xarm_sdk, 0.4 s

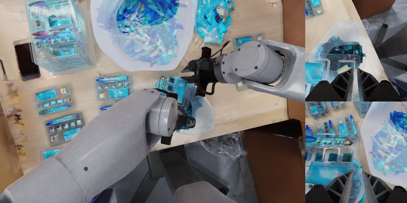R 425 -39 236, 19 46 -87, 93 -37 0, 15. L 290 21 233, -14 -35 -93, -93 37 0, 5. Camera 334 126 889, 4 -8 -100, -22 -97 7
right.set_servo_cartesian([424.6, -39.0, 235.9, -179.9, -29.9, 68.0])
right.set_gripper_position(152)
left.set_servo_cartesian([290.5, 20.8, 232.8, 179.9, -21.9, -112.0])
left.set_gripper_position(49)

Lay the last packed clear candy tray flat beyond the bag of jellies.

right.set_servo_cartesian([424.5, -38.0, 233.9, -179.9, -29.9, 68.0])
right.set_gripper_position(5)
left.set_servo_cartesian([290.6, 20.9, 232.7, 179.8, -21.9, -111.9])
left.set_gripper_position(9)
